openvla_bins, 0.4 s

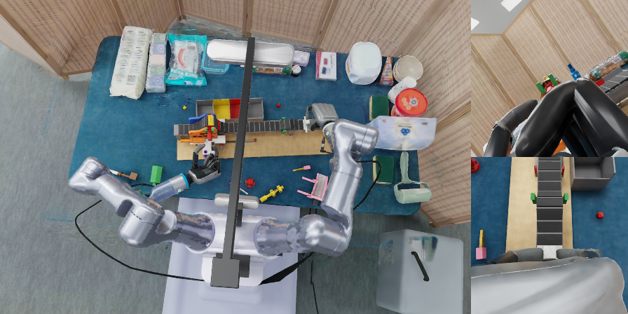R 278 -133 1291, -50 27 82, -4 -96 28, 16, tips -10 102 113, -23 124 133, -28 81 85, -45 82 78, -63 85 73. L -98 -40 1225, 8 -99 8, 82 12 56, 29, tips -4 92 121, 14 122 147, 16 84 79, 34 89 74, 51 87 66. Camera 1304, 0 -29 -96

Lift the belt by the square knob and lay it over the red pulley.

128 128 127 127 128 128 81 127 127 130 128 130 129 128 128 128 128 128 128 128 128 128 114 133 131 93 148 112 197 131 118 140 126 145 130 128 128 128 128 128 128 128 128 128
